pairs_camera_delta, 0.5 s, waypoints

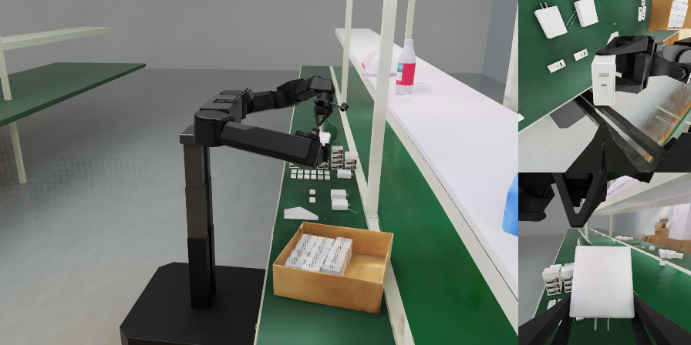R 259 -114 2001, 38 -40 84, 92 14 -36, 53. L 254 -207 2036, -25 94 -24, -31 -32 -90, 0. Base. Camera 807, 0 -94 -34

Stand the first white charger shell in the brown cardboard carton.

R: position x=+0 y=+0 z=+0 rotation rx=+0.0 ry=+0.0 rz=-0.1 grip=-41 | L: position x=+0 y=+0 z=+0 rotation rx=+0.0 ry=-0.1 rz=+0.0 | base forward=+0 left=-25 turn_left=+0.0
